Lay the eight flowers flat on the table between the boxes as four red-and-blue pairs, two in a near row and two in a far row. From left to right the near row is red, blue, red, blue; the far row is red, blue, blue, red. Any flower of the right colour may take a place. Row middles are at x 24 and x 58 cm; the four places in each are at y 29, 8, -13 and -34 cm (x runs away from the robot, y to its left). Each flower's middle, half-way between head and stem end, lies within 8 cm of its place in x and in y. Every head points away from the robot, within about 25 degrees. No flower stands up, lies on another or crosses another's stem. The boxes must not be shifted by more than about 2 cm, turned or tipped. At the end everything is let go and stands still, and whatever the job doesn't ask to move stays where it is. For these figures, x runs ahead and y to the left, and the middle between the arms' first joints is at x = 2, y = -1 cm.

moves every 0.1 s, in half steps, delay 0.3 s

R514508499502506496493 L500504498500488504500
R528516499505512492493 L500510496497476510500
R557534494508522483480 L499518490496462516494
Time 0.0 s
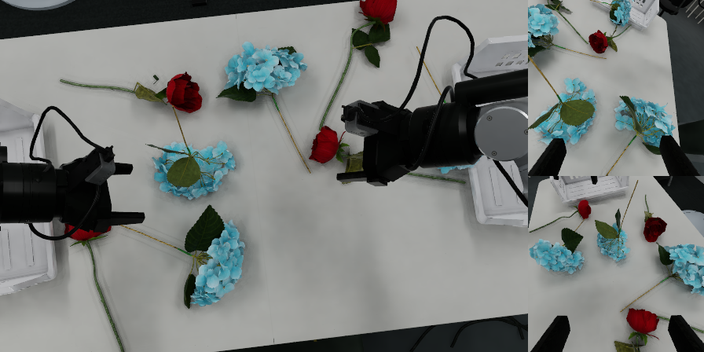C580 R528679293425566505511505599092e600630229 L441685276581559507533465413091e392633208

R577548490511530475483 L499522488496450520494
R592564483513532471473 L500524480492444521492
R598574484513532471480 L502526478488440523494
R586588483511528473477 L507528475486448521492
R544556486505514486485 L510518481492464515494e518520466
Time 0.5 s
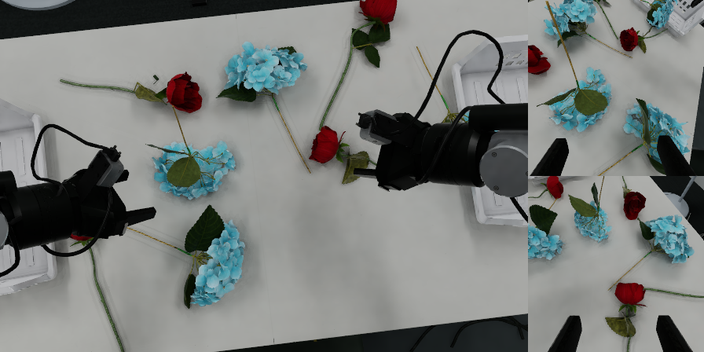C580 R540687293437574523529495595066e605629221 L441689276566569530565468431085e389633195

R534562485503514490493 L512518483490458515500e539542468
R537580496505514488494 L508524485484440518494
R528600485501510490495 L512522483482438518494
R511572493500506496500e483520504 L518526480478440514491
R500550498e491508513 L520524486476438514494
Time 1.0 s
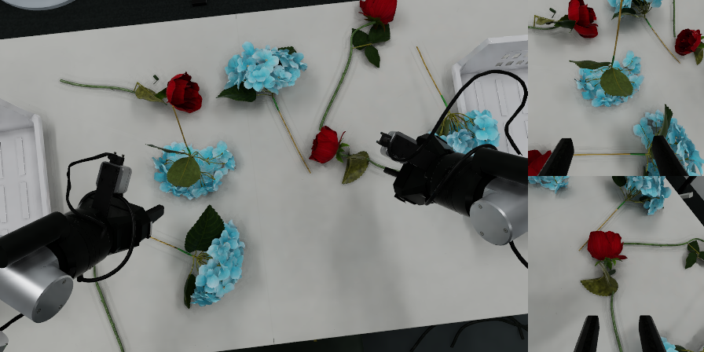C580 R557704292458581541545479587037e607631210 L440695272532583545594478475075e393637186

R500520504 L520524486475438511491
R500506502 L522524486473440509494
R496498502 L518526486469440507491
R496498502 L517526488469440505493
Re509488511 L515526488468438501491
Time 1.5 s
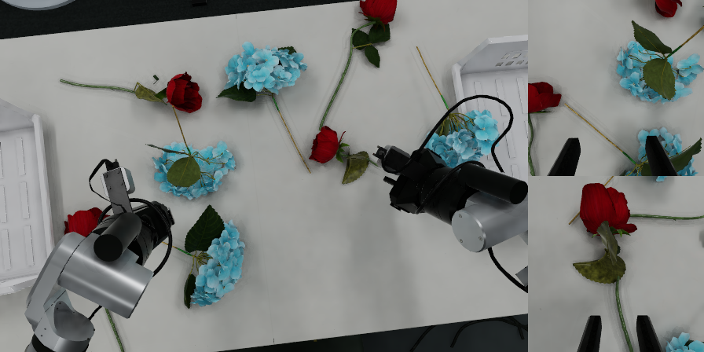C580 R560718290462582542547478585033e603635209 L440702266493594532593494537063e414651190

Re511486513 L513526487468438499494
L511524489470442497492e459466590
L505522492470448495494e451464581
L486514499478464500494
L498510498486474497500
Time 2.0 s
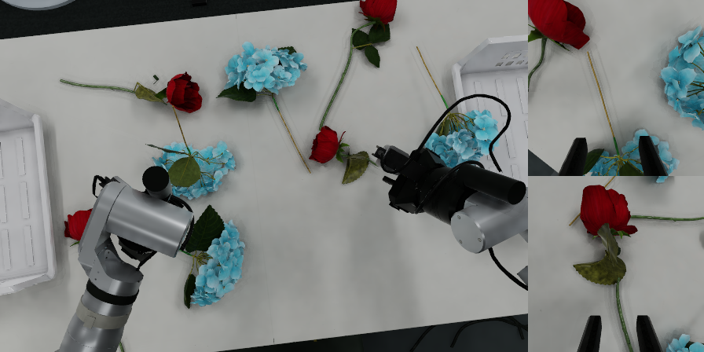C580 R560718290462582543547478585033e604634210 L445710261485599494557514581049e429655205

L502504498492486497500
Le491494509
Le489494505
hold
hold
